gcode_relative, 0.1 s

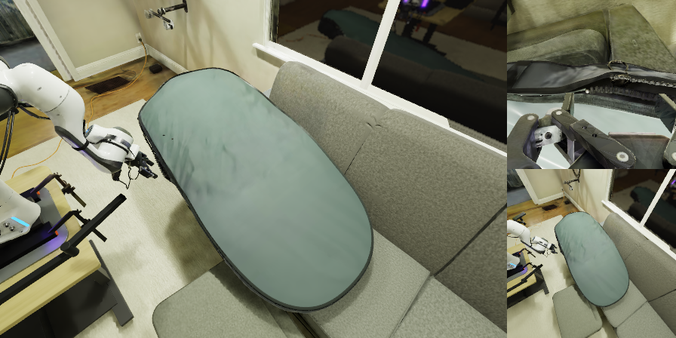R 529 -101 255, 43 -18 -88, 29 96 -6, 87. Camera 340 -1025 1233, 43 48 -76, 74 -67 0

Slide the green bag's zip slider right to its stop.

G91 G1 X0.0 Y0.0 Z0.0 A0.0 B0.0 C0.0 S86.4
